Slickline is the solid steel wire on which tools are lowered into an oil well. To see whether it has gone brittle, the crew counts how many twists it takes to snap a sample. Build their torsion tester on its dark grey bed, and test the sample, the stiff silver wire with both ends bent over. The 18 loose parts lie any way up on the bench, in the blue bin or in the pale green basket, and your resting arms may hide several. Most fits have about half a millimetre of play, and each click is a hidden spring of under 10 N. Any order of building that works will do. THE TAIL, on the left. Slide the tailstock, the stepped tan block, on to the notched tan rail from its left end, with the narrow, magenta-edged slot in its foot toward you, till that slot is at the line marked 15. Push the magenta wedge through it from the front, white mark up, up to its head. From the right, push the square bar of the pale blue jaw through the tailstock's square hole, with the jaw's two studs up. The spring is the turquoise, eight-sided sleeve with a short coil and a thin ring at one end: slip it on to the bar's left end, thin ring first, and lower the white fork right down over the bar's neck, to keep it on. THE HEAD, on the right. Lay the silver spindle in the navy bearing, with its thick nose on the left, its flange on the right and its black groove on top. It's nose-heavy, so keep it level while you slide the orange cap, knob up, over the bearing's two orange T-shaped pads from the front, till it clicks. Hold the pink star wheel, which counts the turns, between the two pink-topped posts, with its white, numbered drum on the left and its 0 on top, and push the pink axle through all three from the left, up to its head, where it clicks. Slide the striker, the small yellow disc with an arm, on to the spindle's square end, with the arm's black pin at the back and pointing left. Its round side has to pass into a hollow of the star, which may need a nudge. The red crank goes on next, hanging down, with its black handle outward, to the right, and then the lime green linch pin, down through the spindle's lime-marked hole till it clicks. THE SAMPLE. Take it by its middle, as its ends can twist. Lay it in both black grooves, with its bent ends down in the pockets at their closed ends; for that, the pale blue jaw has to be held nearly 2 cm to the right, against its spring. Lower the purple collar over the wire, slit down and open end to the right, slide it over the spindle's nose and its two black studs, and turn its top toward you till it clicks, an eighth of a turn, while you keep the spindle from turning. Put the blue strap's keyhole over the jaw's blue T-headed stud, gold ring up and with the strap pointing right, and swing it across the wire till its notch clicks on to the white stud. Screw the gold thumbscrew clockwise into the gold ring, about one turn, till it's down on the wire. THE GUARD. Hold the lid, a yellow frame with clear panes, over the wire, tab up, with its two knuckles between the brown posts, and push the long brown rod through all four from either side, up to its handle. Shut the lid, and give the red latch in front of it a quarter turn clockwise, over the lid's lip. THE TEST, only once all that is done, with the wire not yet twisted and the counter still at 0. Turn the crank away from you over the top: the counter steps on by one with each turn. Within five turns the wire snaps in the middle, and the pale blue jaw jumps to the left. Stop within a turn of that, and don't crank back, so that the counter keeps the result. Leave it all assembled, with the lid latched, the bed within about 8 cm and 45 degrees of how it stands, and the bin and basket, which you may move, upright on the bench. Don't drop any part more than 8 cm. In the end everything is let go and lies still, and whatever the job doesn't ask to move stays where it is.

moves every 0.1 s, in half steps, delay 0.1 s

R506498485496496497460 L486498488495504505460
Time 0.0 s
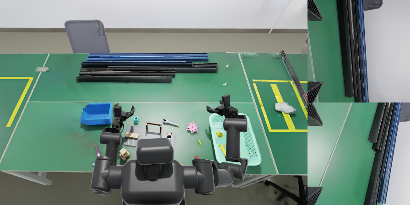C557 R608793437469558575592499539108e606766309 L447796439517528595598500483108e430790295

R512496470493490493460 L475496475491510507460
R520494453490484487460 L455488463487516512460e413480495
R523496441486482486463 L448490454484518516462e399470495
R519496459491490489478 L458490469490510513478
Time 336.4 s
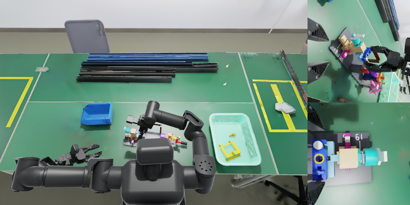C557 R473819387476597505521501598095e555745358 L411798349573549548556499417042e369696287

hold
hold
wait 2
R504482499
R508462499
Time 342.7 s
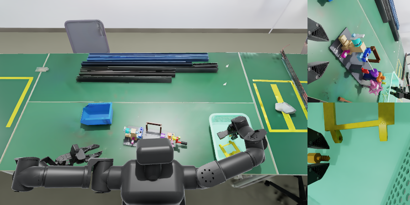C557 R650840391524597510464499593029e622720321 L411798349573549548556499417042e369696287

R502502500500500500470
R502500500500500500470
R502500500500500500480
R500500500500500500489
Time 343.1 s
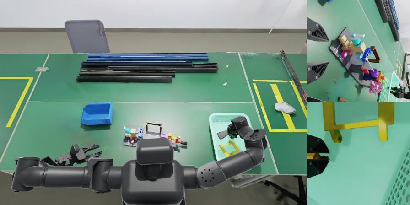C557 R650841390524597510464499593012e622720321 L411798349573549548556499417042e369696287

R500500500500500500489
R500500500500500500489
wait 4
R500480500 L511494511494500503494
R500460500 L525486521489500505494
R499432504 L545470535485500506495
R497414508 L558466541479500507500
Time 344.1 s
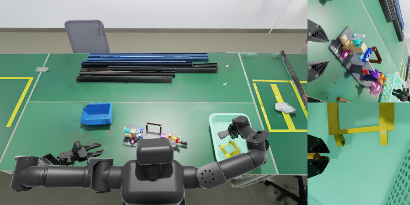C557 R650836389525597509464501593012e624718317 L414797352571554546557496418038e371691287

R474396513510492501490 L580454556471500508500
R450384517516484498490 L593446567467502510500
R417412517522474499490 L603440567467504510500
R398442521526466499490 L599444566467504512500
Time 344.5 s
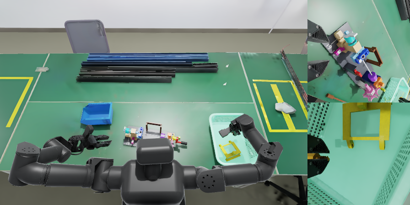C557 R644818389526595516456497590012e628717302 L428789364566567534560481422037e376679292

R396468507522466499490 L594448560469506512500
R402472507522468497490 L589450561471506510500
R398474505522466497490 L589452567469504512500
R390474506524464497490e499500462 L594452571465502513500
